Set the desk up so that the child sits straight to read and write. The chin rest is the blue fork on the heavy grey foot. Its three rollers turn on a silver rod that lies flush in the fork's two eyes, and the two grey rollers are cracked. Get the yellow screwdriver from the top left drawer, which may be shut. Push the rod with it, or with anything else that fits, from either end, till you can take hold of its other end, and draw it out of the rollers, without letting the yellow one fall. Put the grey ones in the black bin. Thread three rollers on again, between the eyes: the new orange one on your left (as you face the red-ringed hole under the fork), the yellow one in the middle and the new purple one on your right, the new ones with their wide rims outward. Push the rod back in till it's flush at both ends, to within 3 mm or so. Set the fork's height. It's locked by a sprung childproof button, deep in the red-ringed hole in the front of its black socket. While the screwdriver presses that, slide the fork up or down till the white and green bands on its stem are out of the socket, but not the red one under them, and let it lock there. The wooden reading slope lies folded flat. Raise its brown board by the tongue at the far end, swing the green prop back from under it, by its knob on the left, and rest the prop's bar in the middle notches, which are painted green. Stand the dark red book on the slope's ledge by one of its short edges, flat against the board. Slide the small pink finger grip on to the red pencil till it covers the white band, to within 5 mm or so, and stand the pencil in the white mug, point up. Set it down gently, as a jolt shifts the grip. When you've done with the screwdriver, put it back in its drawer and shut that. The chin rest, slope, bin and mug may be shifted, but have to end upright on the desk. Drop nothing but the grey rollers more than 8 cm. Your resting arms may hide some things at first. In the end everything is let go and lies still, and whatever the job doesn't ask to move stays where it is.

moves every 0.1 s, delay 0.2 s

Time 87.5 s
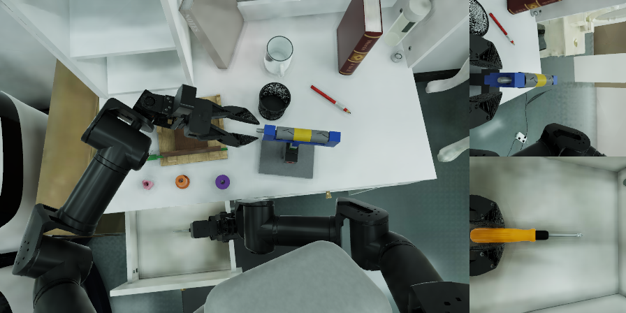C579 R479799246459591496490500600021e573689239 L516698304594534490490500401032e418672232

R501505498
R500505499
R500504501
R500504500
R501503500
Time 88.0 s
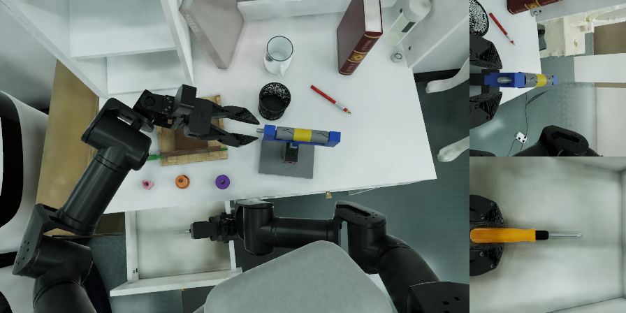C579 R479801245459591496490500599021e572690237 L516698304594534490490500401032e418672232

R502503500
R503503500
R503502500
R503502500
R503502499
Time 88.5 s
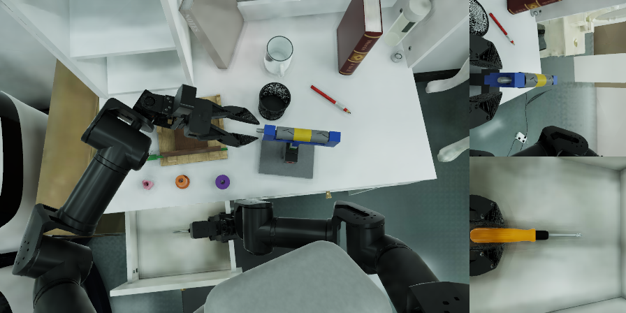C579 R478801245459591496490500599021e571690237 L516698304594534490490500401032e418672232

R503502499
R503502500
R503502500
R503502499
R503502499
R503502500
R503502500
R503502499
R503502499
R503502500
R503502500
R503502499
R503502499
R503502500
R503502500
R503502499
R503502499
R503502500
R503502500
R503502499
R503502499500499499533
R503502500500499499533
R503502500500500499528
R502501501501500499512
R502501501
hold
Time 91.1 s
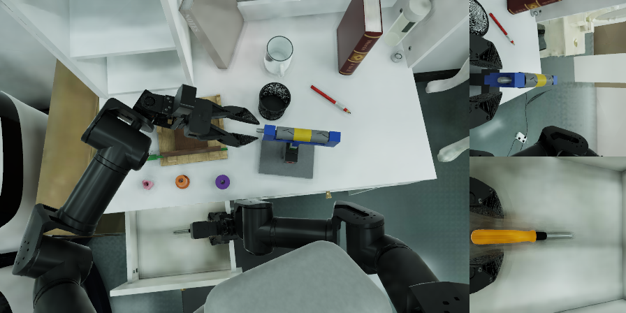C579 R479802245460591496489500599052e572690237 L516698304594534490490500401032e418672232

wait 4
R506477500
R511453501
R509441504499501502500
R509440505499502503500
R515445505497508505500e537497492
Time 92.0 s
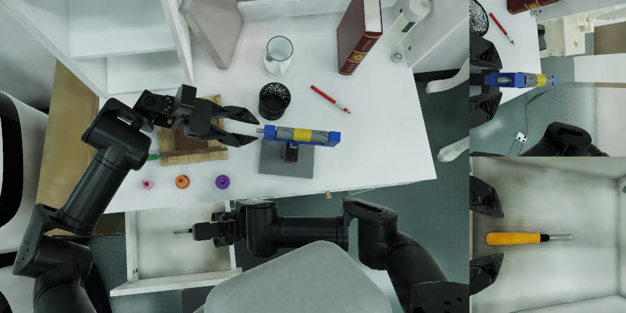C579 R483791244461592496489500599052e579689239 L516698304594534490490500401032e418672232

R519451504494514507500e540501479
R522463502492517507500
R519470503492517507500
R520474503492517507500
R520475504492517508500
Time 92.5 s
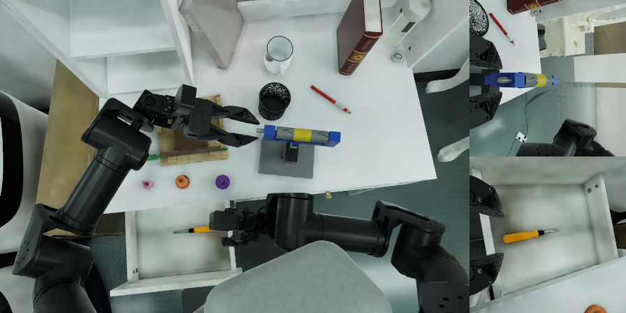C579 R493765247451587496511510599052e598687232 L516698304594534490490500401032e418672232

R521475505492517507500
R521475506492518507500
R520475506492518508500
R522477506492517507500
R522477509493517507500
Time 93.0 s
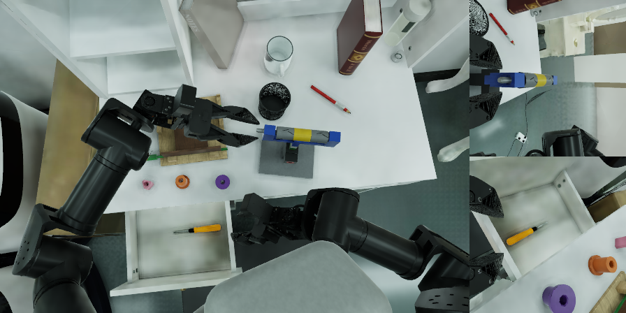C579 R502751249439579501538528588052e611686216 L516698304594534490490500401032e418672232

R521476511493517507500e510494462
R522477511493517507500e505495462
R520475513493517508500
R521477515492517508500
R521477518493517509500
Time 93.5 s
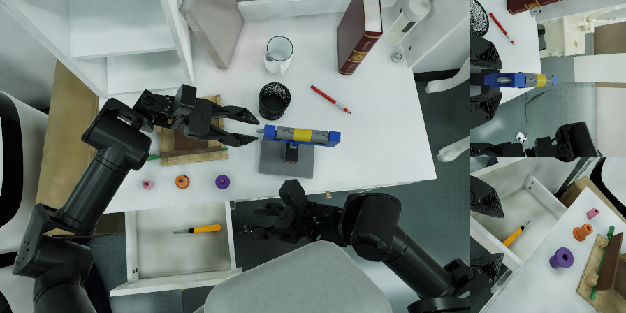C579 R512739253430571510556546569052e617683199 L516698304594534490490500401032e418672232

R520477520493517509500
R520478521493517509500
R520479522493517509500
R520481522493517508500
R519481522493516508500
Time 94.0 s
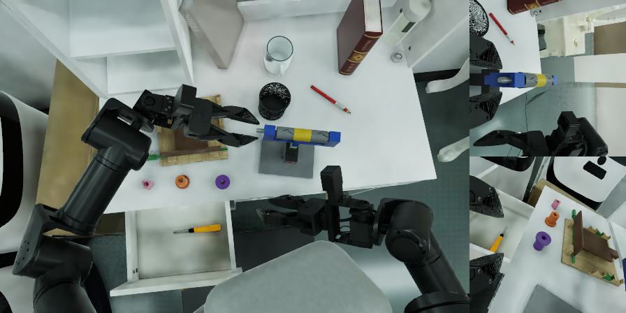C579 R520727262424562521563562546052e616681187 L516698304594534490490500401032e418672232

R519481521493516509500e484504485
R519482520494517509500e484503483
R518483518493517508500
R517484515493517508500
R517483514494517508500
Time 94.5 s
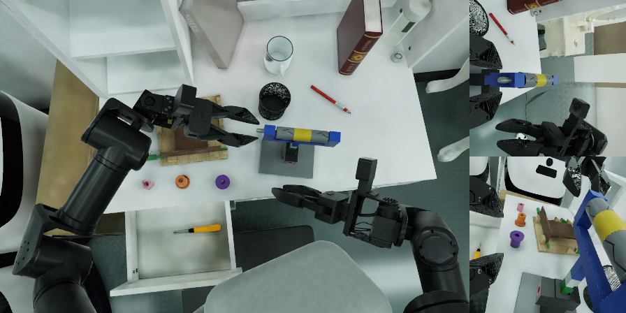C579 R528717272424553536562576518052e610682179 L516698304594534490490500401032e418672232

R516484511493517508500
R516484510493517508500
R516484508494517508500e494490478
R516484507494517508500e497487478
R515486504493516507500
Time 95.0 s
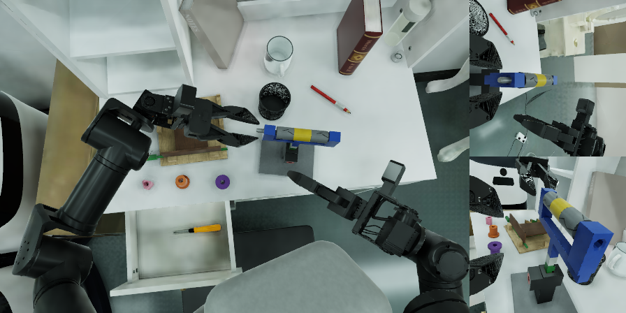C579 R536708280430548553551585490052e603681169 L516698304594534490490500401032e418672232

R514485505493516508500
R514484506494516508500e493488481
R515485505494517508500e497485481
R511486501494515508500
R511485502494516508500
